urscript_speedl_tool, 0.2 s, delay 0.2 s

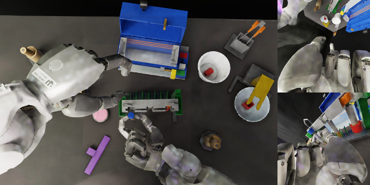R -26 755 59, -28 -31 91, 95 0 30, 11, tips -48 -78 195, -46 -94 195, -29 -70 100, -9 -76 95, 9 -85 85. L -35 478 97, 58 81 4, 22 -20 96, 27, tips -46 78 194, -43 113 193, -23 78 97, -4 79 91, 17 85 83. Camera 866, -1 99 16, 100 1 0

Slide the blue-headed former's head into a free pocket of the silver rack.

speedl(in_tool([-0.011, 0.007, 0.015, -0.12, 0.00, -0.04]), a=5) # right
rq_move(255) # right
set_thumb([0.000, 0.000, 0.000]) # right
set_index([0.000, 0.000, 0.000]) # right
set_middle([0.000, 0.000, 0.000]) # right
set_ring([0.000, 0.000, 0.000]) # right
set_little([0.000, 0.000, 0.000]) # right
speedl(in_tool([0.000, 0.000, 0.000, 0.00, 0.00, 0.00]), a=5) # left
rq_move(177) # left
set_thumb([0.000, 0.000, 0.000]) # left
set_index([0.000, 0.000, 0.000]) # left
set_middle([0.000, 0.000, 0.000]) # left
set_ring([0.000, 0.000, 0.000]) # left
set_little([0.000, 0.000, 0.000]) # left
